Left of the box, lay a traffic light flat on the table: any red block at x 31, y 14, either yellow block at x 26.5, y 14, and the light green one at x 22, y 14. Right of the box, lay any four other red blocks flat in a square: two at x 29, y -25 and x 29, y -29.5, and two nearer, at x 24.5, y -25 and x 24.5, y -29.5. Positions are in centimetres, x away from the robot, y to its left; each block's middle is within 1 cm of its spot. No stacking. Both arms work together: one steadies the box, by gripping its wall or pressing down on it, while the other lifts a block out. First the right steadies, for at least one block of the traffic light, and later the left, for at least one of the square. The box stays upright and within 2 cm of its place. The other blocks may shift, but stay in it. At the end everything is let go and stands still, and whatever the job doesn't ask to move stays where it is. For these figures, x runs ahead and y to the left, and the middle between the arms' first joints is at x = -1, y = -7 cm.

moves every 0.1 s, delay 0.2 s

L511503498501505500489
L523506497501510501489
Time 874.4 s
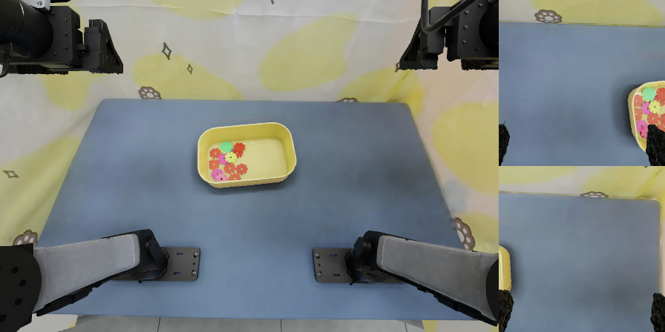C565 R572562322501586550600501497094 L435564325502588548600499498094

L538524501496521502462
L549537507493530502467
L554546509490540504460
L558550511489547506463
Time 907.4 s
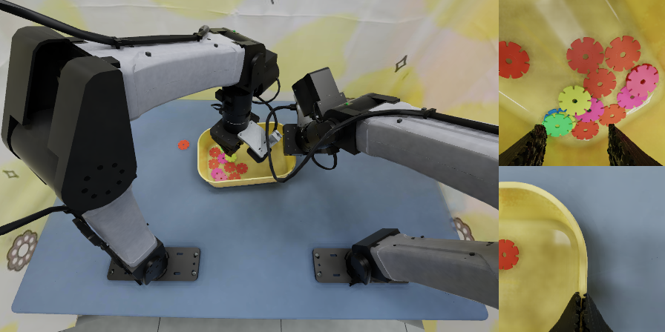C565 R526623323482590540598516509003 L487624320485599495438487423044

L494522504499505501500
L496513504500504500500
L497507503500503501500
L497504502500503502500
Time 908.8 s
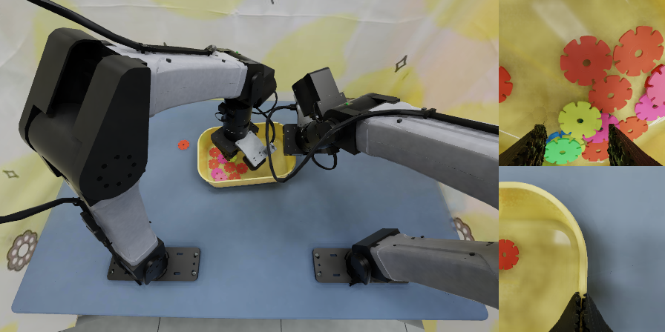C565 R526623323482590540598516509003 L486631321485599496433487427044

L495501499
L495501499
L490504502500502506500
L486507504501503508500
L486509504501503508500
L488510503501502507500
L490509502500502505500
L492509502500501504500
L493510502500501504500
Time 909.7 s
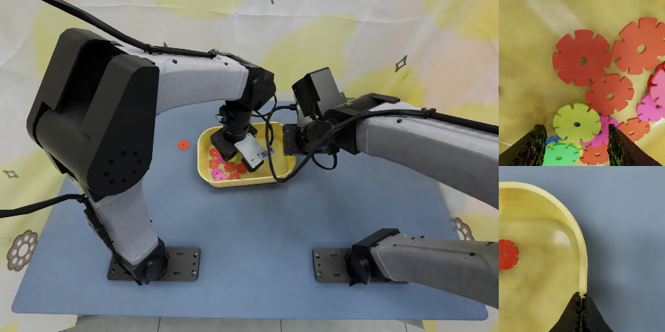C565 R526623323482590540598516509003 L485634321481598496432484428044

L493511501501501504500
L493509501501501504495
L493510501501501504495
L492510500500501504494
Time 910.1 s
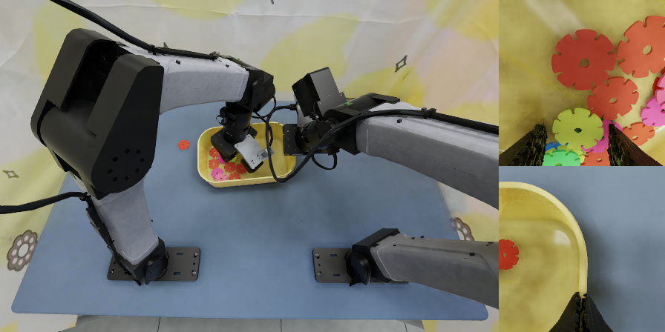C565 R526623323482590540598516509003 L485635322482598496433484428042

L492509499500501504494
L491509499500501504494
L490509498499501505494
L490509497499501505494
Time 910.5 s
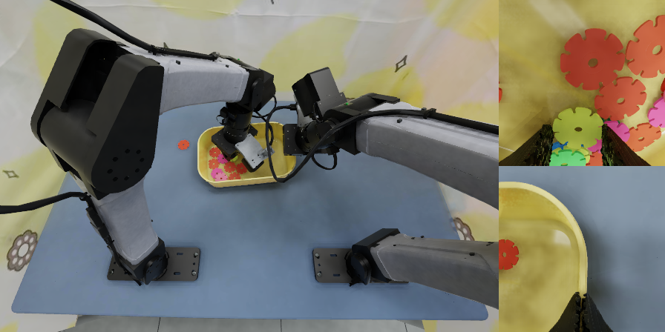C565 R526623323482590540598516509003 L485635322483598498432486428033

L489508496498501505494
L495494496499499502495
L501480495500496498495
L501471497500497498507
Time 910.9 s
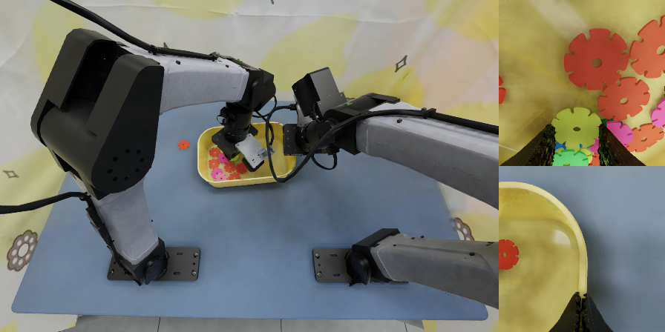C565 R526623323482590540598516509003 L485635323483598498432487428031

L501462499500497499500
L503454503499497500500
L502452503498497501500
L500447501496499502500
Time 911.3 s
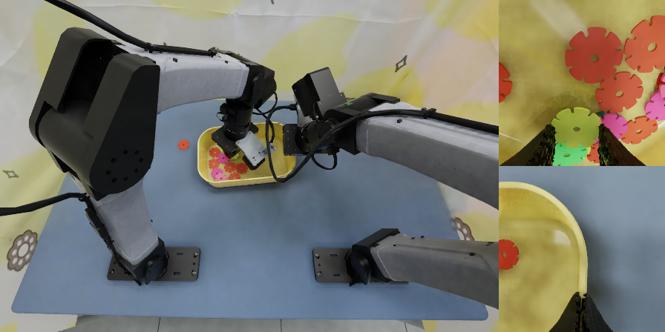C565 R526623323482590540598516509003 L487630324484599498433487427031

L498446498495501503500
L495457495494501504500
L493472491493501505500
L490490487494501504500
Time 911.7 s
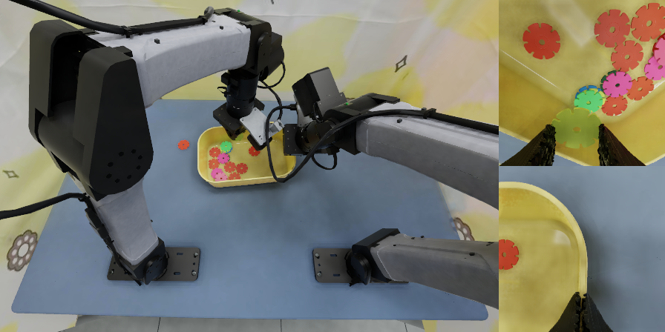C565 R526623323482590540598516509003 L490614329487599501433492427031

L492497489498501502500
L493504491497501502500
L494508492496501503500
L498503497
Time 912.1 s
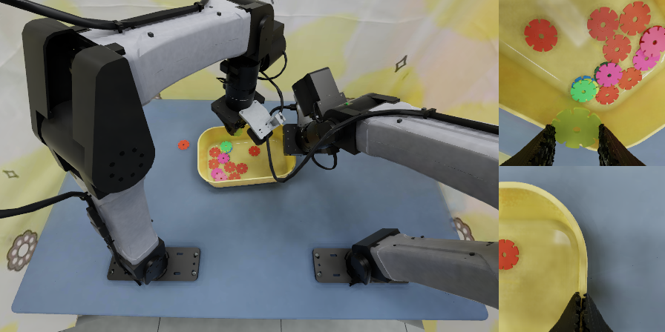C565 R526623323482590540598516509003 L488614326484599497433486427031

L498502498
L498501498
L498501498
L498501498
L498501498
L498502498
L498501498
L498501498
L498501498
L498501498
L498502498
L498501498
L489496498501491499500
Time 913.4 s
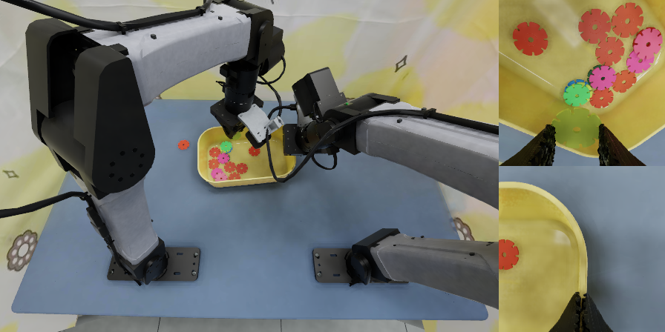C565 R526623323482590540598516509003 L488614326483599496432486428031

L481491498503482496500
L468492498504469494500
L463488500507458492500
L463488501509450491500
L466491502509445491500
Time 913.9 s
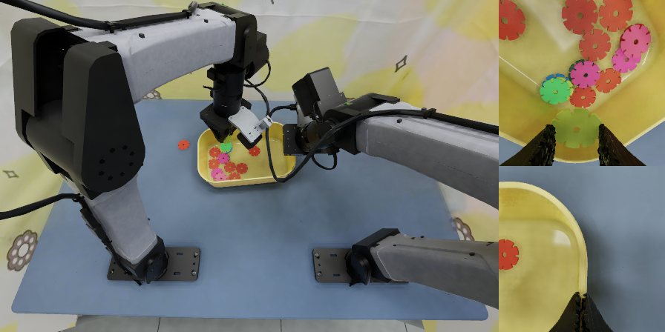C565 R526623323482590540598516509003 L478616324485598491450484415031

L469494502509443491500
L470494504510441491500
L469494505512441492500
L468494506513440493500
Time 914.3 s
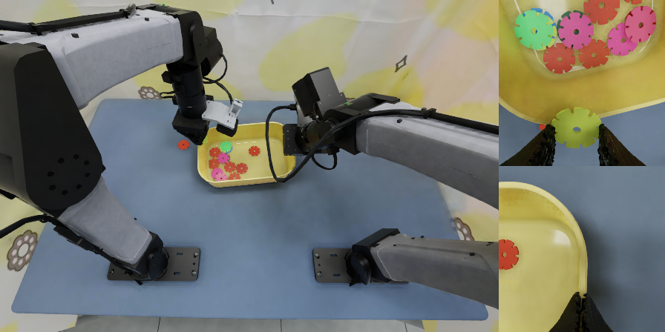C565 R526623323482590540598516509003 L464617323495599489501489401031

L469500507514442494500
L470506508514444495500
L477518510514453499500
L483526513514461502500
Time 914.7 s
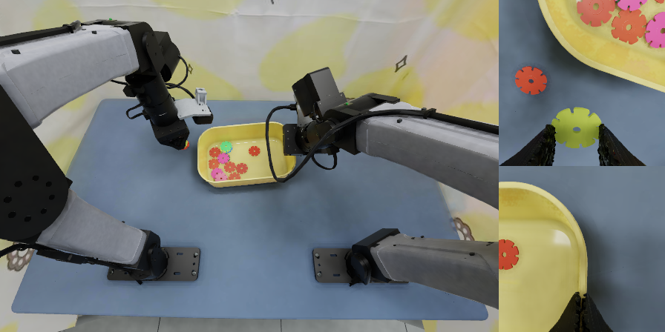C565 R526623323482590540598516509003 L451620320502600496555495417031

L496532514511475502500
L503534514508486503500
L504526517508492502500
L504521516507495502500
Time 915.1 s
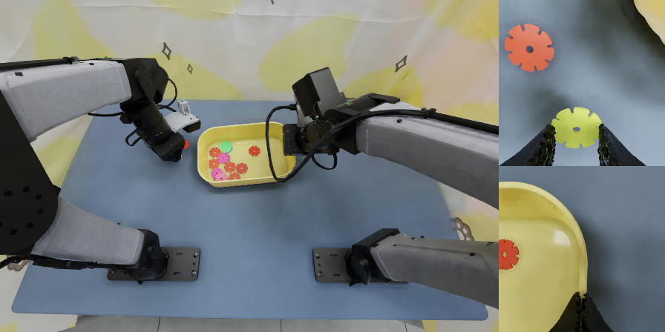C565 R526623323482590540598516509003 L448631318502600498576498435031

L504509515508497500500
L504501515508498498500
L503499512506499498500
L503498510505499499500
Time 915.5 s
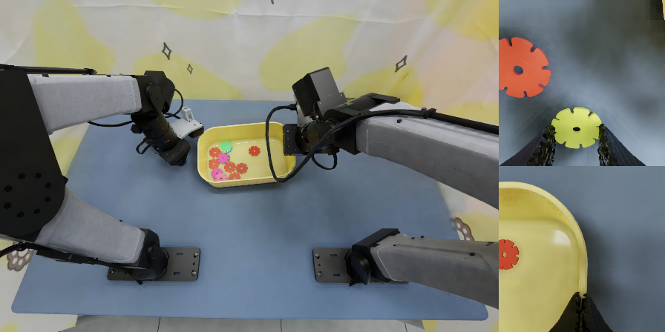C565 R526623323482590540598516509003 L449636319502600500578499437031

L503498510505499499500
L503498510505499499500
L503498510505499499500
L503498510505499499500
L503498510505498499500
L503498510505498499500
L503498510505499499500
L503498510505499499500
L503498510505499499500
L503498510505499499500
L503498510505498499500
L507492516509497498500
L511487523513496497500
L511487523513496497500
L510487521512496497500
L507488516510497497514
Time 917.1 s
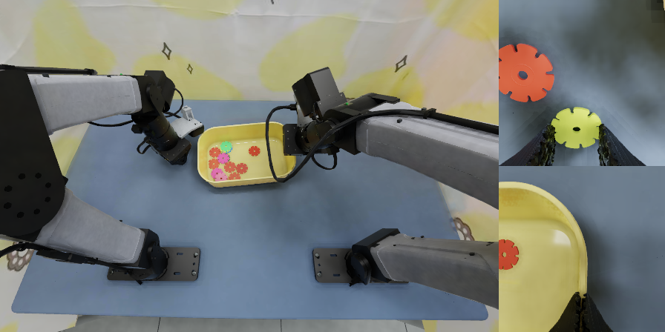C565 R526623323482590540598516509003 L450636321502600503578500438031

L506488514509497498510
L506489512508498498500
L505489511508498498500
L498486507505499501500
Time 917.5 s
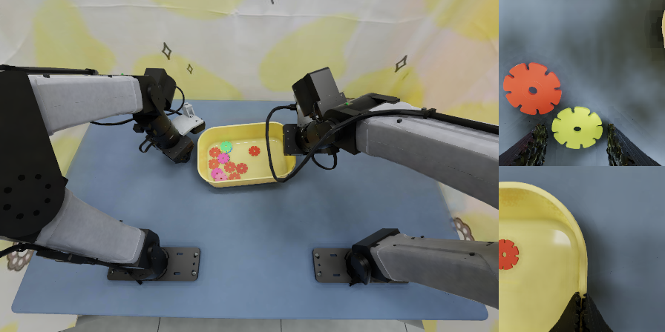C565 R526623323482590540598516509003 L450636322503600505579501438042

L491483503502501504500
L490473503502501504500
L490463504503501504500
L493444508505500501500
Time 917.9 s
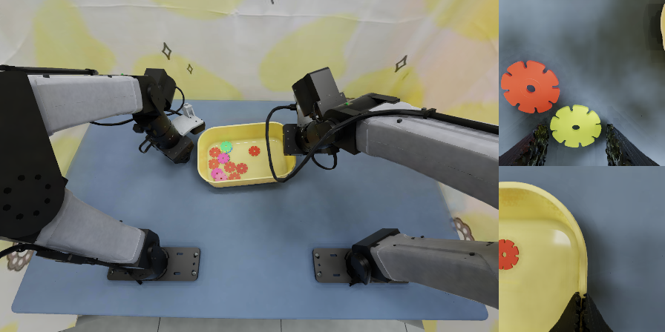C565 R526623323482590540598516509003 L450636321503600503578499438041

L496431508505500499500
L510429506507486499500
L523433502507472500500
L540459498508458498500
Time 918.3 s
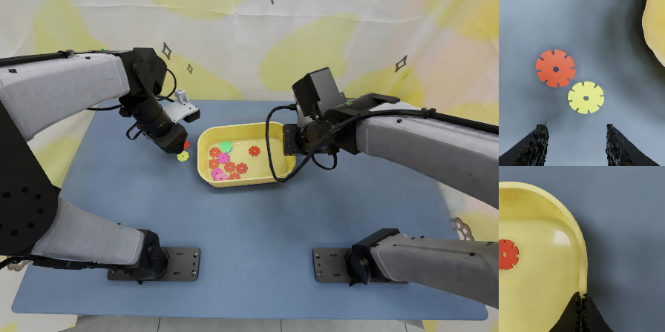C565 R526623323482590540598516509003 L449620325503600507579502439041

L550479500510449497500
L551493506511445497500
L549497514512443497500
L546499519513449498500
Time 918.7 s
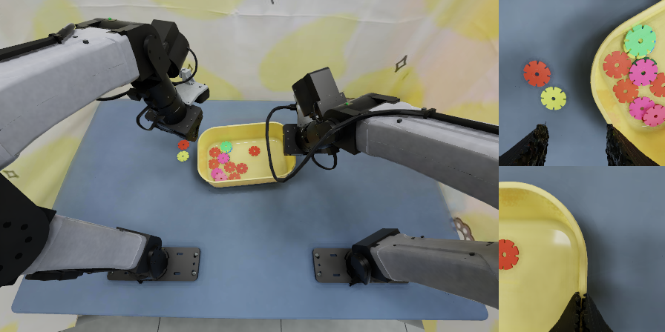C565 R526623323482590540598516509003 L465613322501599511595503469041

L544500523514456498500
L533504523513468499500
L523508520512478499500
L512509519509486497500
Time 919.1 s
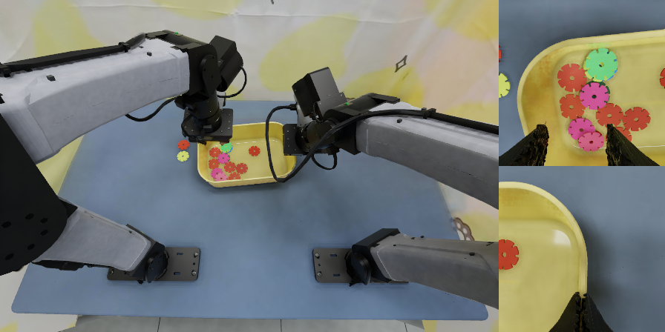C565 R526623323482590540598516509003 L479618322494599513600506505041

L508508518507492496500
L505504514506495497500
L505501512506497497500
L505498510506497498500
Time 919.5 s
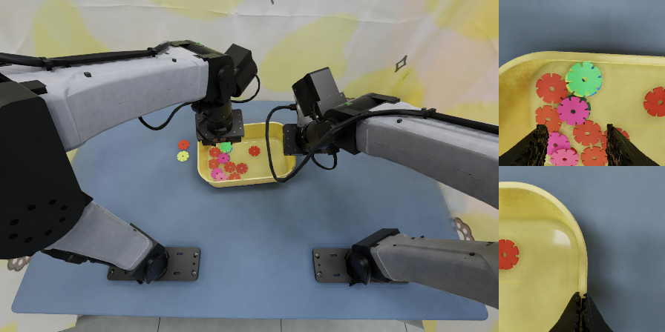C565 R526623323482590540598516509003 L481622324493599514599505513041

L504497510505497498500
L504496509505497498500
L503496509505497498500
L504496509505497498500
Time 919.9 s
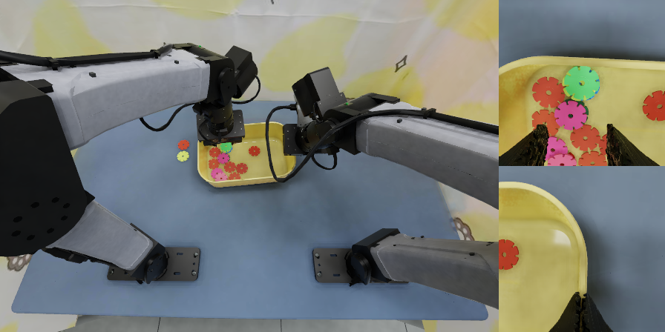C565 R526623323482590540598516509003 L482622324494599515599504513041

L504496509505497498500
L504496509505497498500
L504496509505497498500
L504496509505497498500
L503496508504497498500
L502497506503498499500
L500497504
L500497503
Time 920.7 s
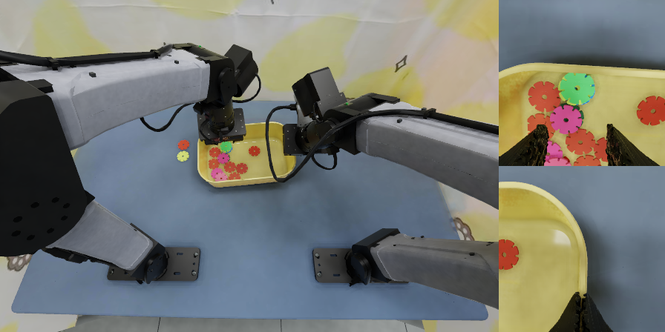C565 R526623323482590540598516509003 L483622326495598517599502515041

L500497503
L500497503
L500497503
L500497503
L500497503
L500497503
L500497503
L500497503
L500497503
L499505503
L498513503
L495519506501500502500
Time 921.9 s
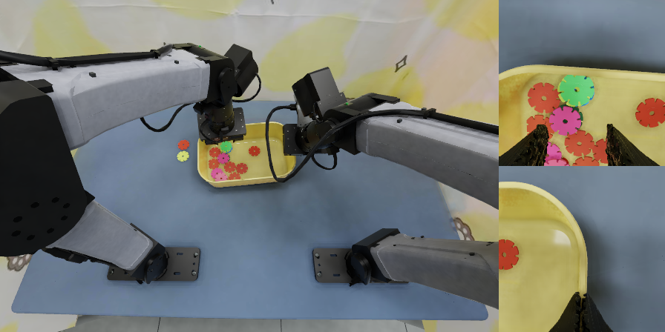C565 R526623323482590540598516509003 L483622326495598518599502516041

L491524505501499504500
L489523504500500505500
L491521502500500504500
L493519501
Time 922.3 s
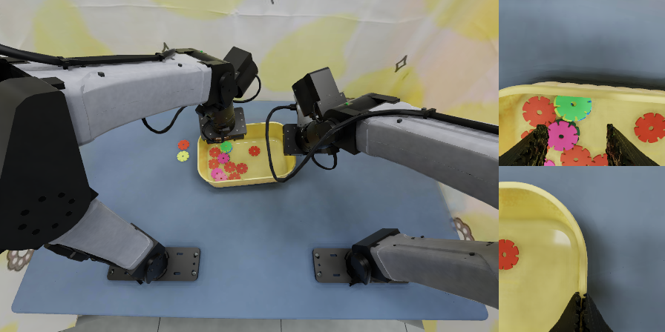C565 R526623323482590540598516509003 L482626329494598521599503517041

L494517499
L494518498
L494517497498501502500
L497517495497502500500
